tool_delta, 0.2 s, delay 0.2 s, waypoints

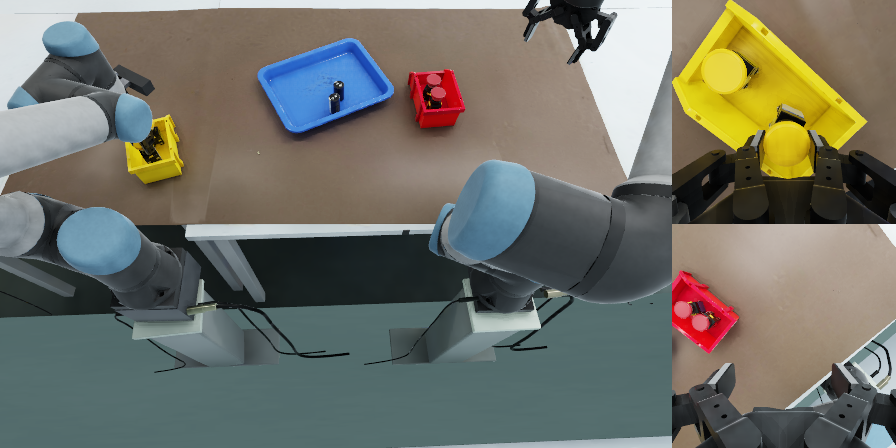R 409 529 638, 1 100 2, 74 0 -68, 85. L -468 762 592, 0 100 -1, 86 -1 -52, 37. Camera 865, 0 90 44, 100 0 0

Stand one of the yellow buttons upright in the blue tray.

R500500500 L501499432500501500463
